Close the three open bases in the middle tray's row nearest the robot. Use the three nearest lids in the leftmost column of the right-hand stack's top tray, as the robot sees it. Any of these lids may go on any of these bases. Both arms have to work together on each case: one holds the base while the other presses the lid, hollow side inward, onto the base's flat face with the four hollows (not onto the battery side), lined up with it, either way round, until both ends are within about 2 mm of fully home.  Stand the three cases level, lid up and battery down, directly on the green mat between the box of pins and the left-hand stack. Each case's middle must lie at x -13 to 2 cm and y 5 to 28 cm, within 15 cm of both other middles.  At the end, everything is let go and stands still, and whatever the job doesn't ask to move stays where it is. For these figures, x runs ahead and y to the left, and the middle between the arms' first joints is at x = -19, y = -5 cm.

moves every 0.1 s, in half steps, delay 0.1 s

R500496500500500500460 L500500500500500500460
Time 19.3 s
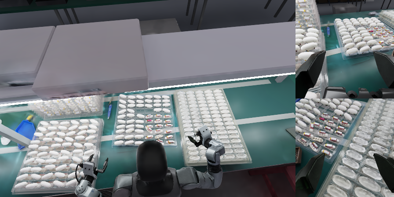C555 R565721342458559569588507548082e579716279 L431721308524527593597499476082e455730247

R500492500500500500460 L500500500500500500460
R500490500500500500460 L500500500500500500471
R500486500500500500460 L500500500500500500491e499486478
R502488500502500500463 Le498482473
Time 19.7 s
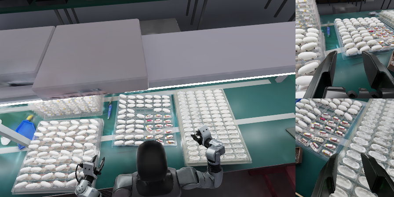C555 R565720342458559568588507548029e579715279 L430721308523527593597499476042e455730247

R502492500502500500480e509488495 L504496503
R502494500e507490493 L501494504
R500496500
R500494502
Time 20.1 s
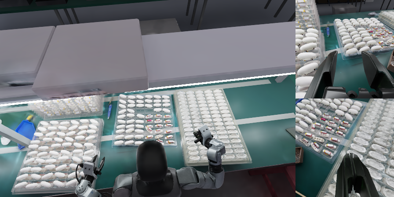C555 R565720341457559568587508548000e580714279 L431721308524526593597498475041e454728244

R502496502
hold
hold
hold
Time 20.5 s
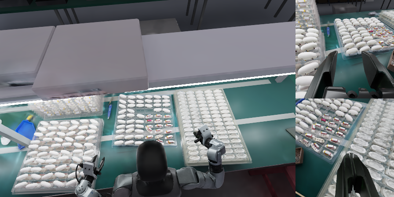C555 R565719342457559569587507548000e580714279 L431721308524527593597499476041e454728244

hold
hold
R498500500e502498502
R493500503500496498500e501496504
R485500508499488494500e502494510
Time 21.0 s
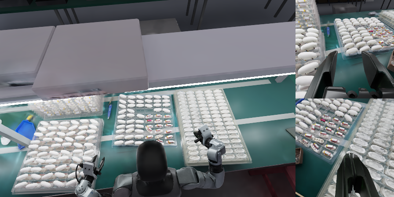C555 R565719342457559569587507548000e580713279 L431721308524527593597499476041e454728244

R474502512500480490500e503492517
R465506515500476488500e503490521
R459508518500472486500e505488521
R453510519501466482500e506484527
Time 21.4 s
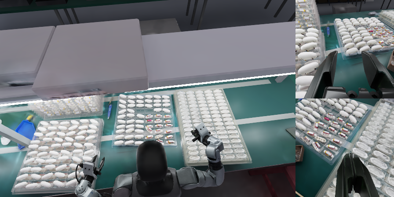C555 R561719344454561565582502557000e581712282 L431721308524527593597499476041e454728244

R445512516499460480500e506480529
R443516513499458478500e505478531
R442520511498456475500e505474533
R444524509498456475500e503470533
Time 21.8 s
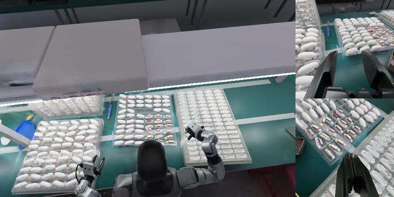C555 R552720347448566554567492574000e582708287 L431721308524527593597499476041e454728244

R447528504496454473500e503468533
R452532499496454471500e501464531
R460536496494454471500e502462529
R469538493494456471500e500460526
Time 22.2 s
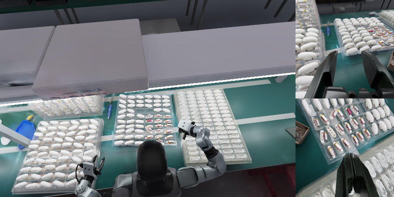C555 R544723348448576539542483589000e583702293 L431721308524527593597499476041e454728244

R481540489492460470500e501458522
R492542487492462470500e499458518
R504544485490466470500e500456514
R515542482490470472500e498456510
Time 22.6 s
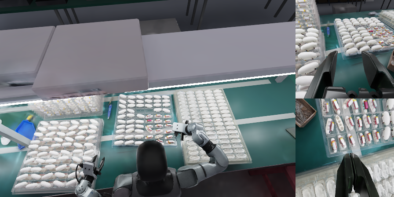C555 R541729347456586525516480597000e583694297 L431721308524527593597499476041e454728244

R527540480488474474500e499458506
R538538478488478476500e500458500
R546534477487482478500e498460498
R553530474487488480500e499462492
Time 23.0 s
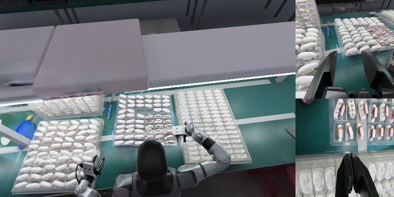C555 R547735344468594514498484599000e583686297 L431721308524527593597499476041e454728244

R557526472486492484500e500466490
R559522473486496486500e500468488
R559518471488498488500e500470484
R560516469487500490500e501474482
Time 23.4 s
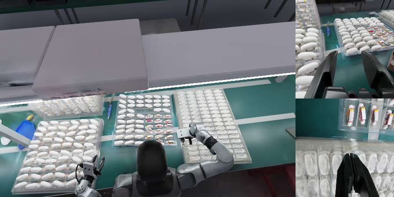C555 R557738340479597507491491599000e583679295 L431721308524527593597499476041e454728244

R558512465489502492500e501476480
R552508468490504496500e501480480
R547506469492506499500e501482480
R541506472494506499500e501486482
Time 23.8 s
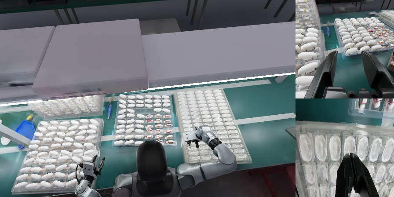C555 R567740334484599502492497600000e583675291 L431721308524527593597499476041e454728244

R534504475494506499500e500488484
R528502478496506501500e500490486
R523502483498506502500e500492488
R518500487498506502500e500494490
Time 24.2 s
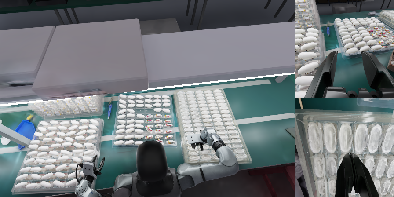C555 R572740330484599499495500600000e583673289 L431721308524527593597499476041e454728244

R509502491e501498494
R505500497e500500498
hold
hold
